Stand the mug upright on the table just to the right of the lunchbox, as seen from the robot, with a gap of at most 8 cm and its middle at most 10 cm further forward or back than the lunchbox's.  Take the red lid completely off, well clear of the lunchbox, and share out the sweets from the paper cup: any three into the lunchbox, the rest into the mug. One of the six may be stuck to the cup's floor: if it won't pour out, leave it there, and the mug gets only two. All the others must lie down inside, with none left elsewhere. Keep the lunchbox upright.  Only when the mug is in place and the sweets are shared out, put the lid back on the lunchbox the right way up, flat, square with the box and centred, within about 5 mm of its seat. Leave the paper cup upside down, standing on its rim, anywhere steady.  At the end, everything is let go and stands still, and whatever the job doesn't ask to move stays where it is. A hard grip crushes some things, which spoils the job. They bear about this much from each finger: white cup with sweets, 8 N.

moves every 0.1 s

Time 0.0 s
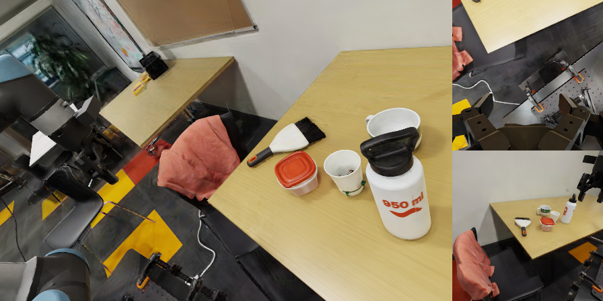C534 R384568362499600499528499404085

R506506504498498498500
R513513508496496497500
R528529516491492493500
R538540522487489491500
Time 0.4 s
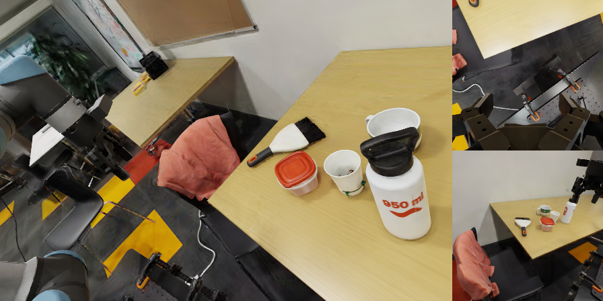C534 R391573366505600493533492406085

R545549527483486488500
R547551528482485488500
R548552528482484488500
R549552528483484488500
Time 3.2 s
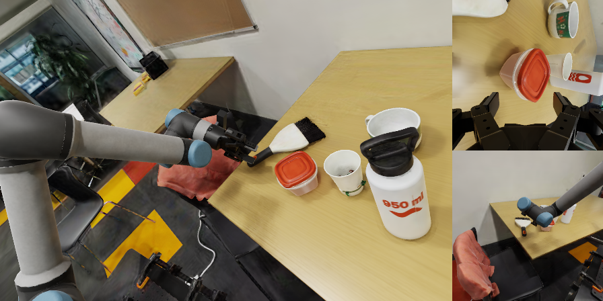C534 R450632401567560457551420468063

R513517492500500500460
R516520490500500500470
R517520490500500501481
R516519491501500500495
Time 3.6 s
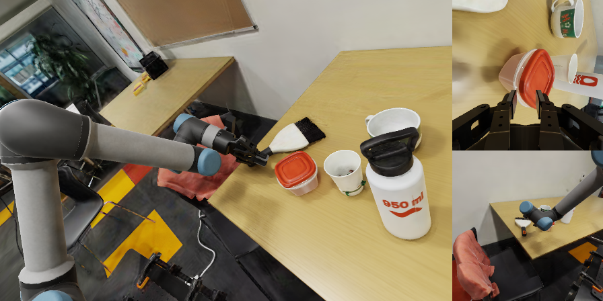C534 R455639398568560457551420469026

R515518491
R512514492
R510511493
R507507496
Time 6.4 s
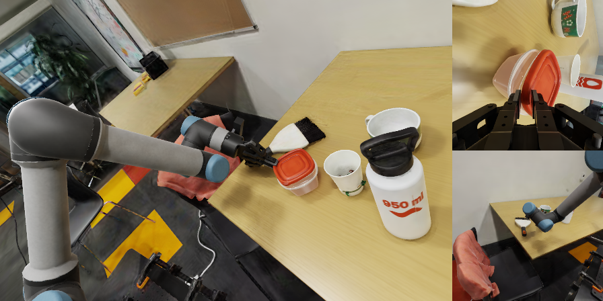C534 R460640395568560457551420468014

R500477500
R500483500
R500489500
R500495500
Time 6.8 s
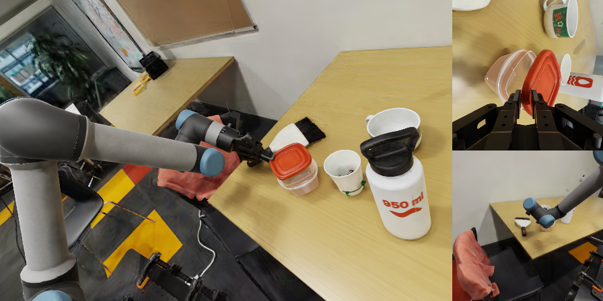C534 R460634395568560457551420468014

hold
hold
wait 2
R491502504500501500490
R483503508500502500490
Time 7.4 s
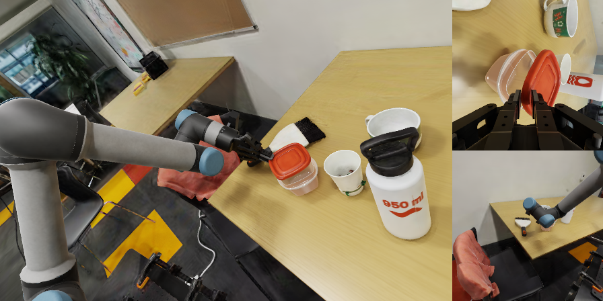C534 R458635395567560457551420468014

R463506517500505500490
R450507524500507500490
R438509530500509499490
R436509532500509499490
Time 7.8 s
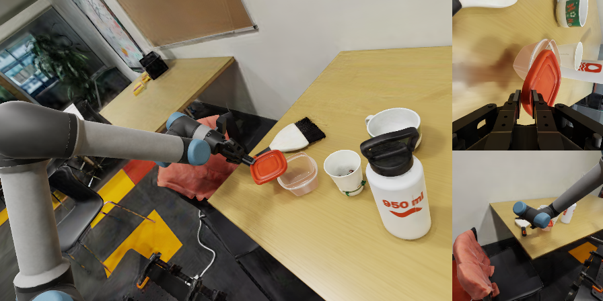C534 R440638403563561451548420464014

R435509533500509499490
R435510533500509499490
R434512532500509499490
R433513532500510499490
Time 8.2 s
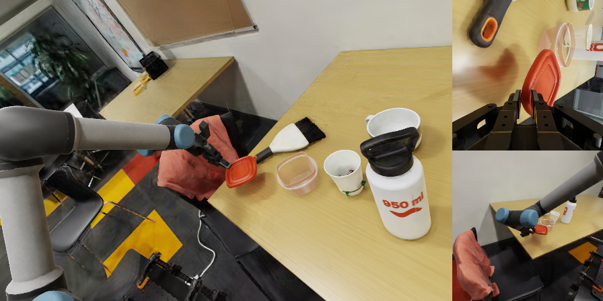C534 R416641414557560444543420459014

R437515530500509500490
R441518529500508500490
R456527522500506500490
R467534517500505500490
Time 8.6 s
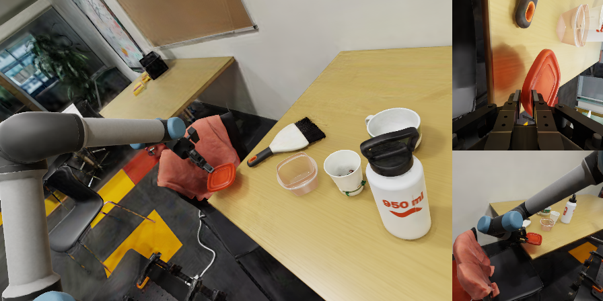C534 R397648423551560438539420455014

R484540508
R492542504
R499534500
R500524501
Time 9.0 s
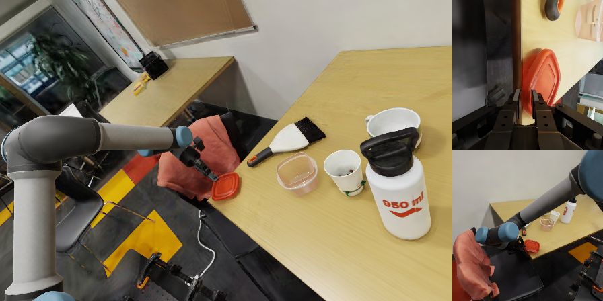C534 R394660424550560438538420454014

R500512501
R499509501
R499505500
R499504500
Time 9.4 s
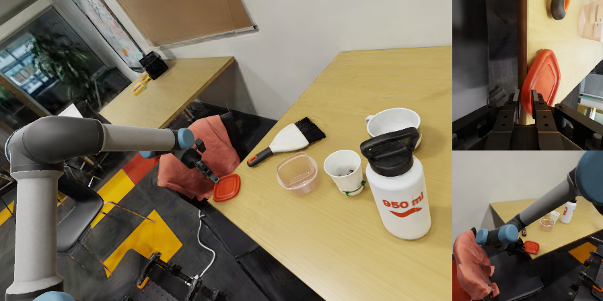C534 R394662424550560438538420454014

R500503501
R500503501
R500503500
R499502500
hold
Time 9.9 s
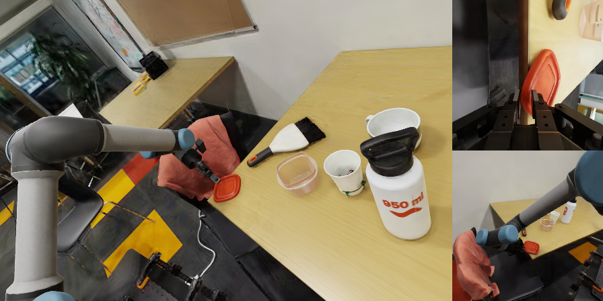C534 R394663424550560438538420454014

hold
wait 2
R500500500500500500514
R500500500500500500514
R500500500500500500514
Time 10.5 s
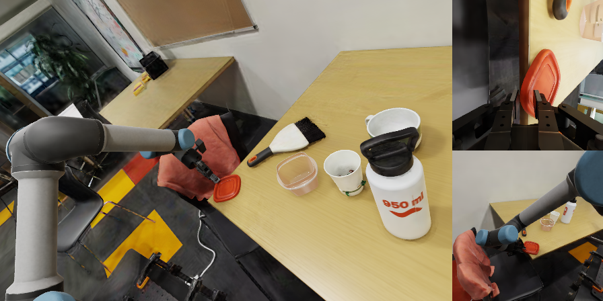C534 R394663424550560438538420454024

R500500500500500500508
R493495509
R486490517
R487471518500500500540
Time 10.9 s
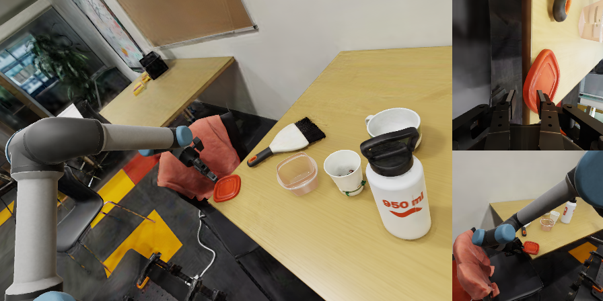C534 R391660428550560437538420454028

R492455511500500500540
R502438501501499501540
R507432497503498502540
R518439486508496508534
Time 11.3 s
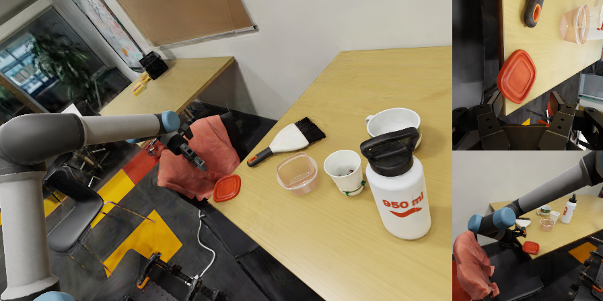C534 R392641428550562439541421454068

R525450479511493512522
R536464469517490519511
R541471466520488522500
R547479459524486526500
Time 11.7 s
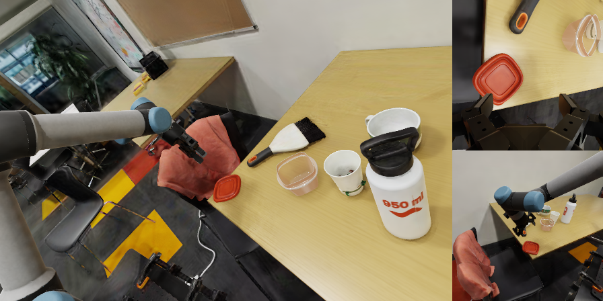C534 R402629420541580456560440447085

R548482458525485527500
R549486456526483525500
R549488457526482523500
R548491457526479517500
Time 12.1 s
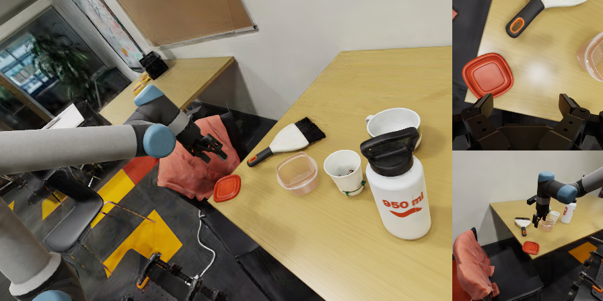C534 R421625403514599496586485451085

R549492458527478513500
R548496458527476506500
R548497457528475503500
R546500458529474499500
